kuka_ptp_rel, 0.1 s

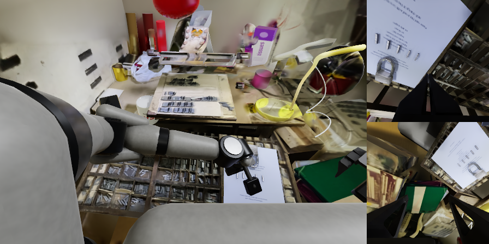R joints -75 119 -92 -129 -26 -24 -54, 220 -364 122, 0 -1 -100, 87 49 0, 89. L joints -47 12 -90 -102 -55 24 -77, 365 -113 -37, 21 3 -98, -35 94 -5, 3. Torso joints 520. Base. Camera 64 61 522, 69 0 -72, 0 -100 0

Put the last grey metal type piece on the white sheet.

L: PTP_REL {A1 0.23, A2 -5.47, A3 0.01, A4 5.14, A5 0.03, A6 -5.08, A7 -0.47}
L: GRIP(0.0)
